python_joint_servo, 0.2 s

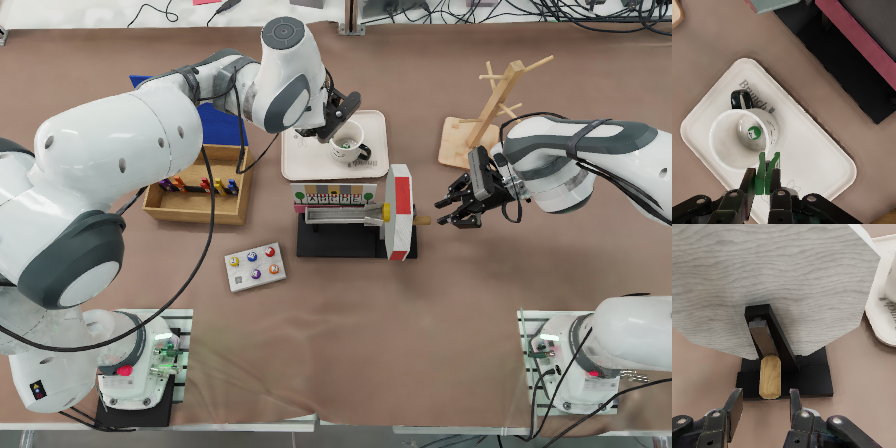R joints -6 -8 37 -157 82 136 -124, 298 -216 135, -12 67 -73, 98 -2 -18, 40. L joints -64 20 23 -109 -15 138 99, 492 69 207, 13 -16 -98, -73 65 -20, 14. Camera -43 27 1046, 32 1 -95, 0 -100 -1
right.servo_j([-0.109, -0.131, 0.652, -2.738, 1.424, 2.372, -2.157])
right.gripper.move(0.040)
left.servo_j([-1.109, 0.345, 0.399, -1.899, -0.257, 2.410, 1.726])
left.gripper.move(0.014)

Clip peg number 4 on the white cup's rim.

left.servo_j([-1.091, 0.410, 0.378, -1.845, -0.284, 2.424, 1.764])
left.gripper.move(0.000)
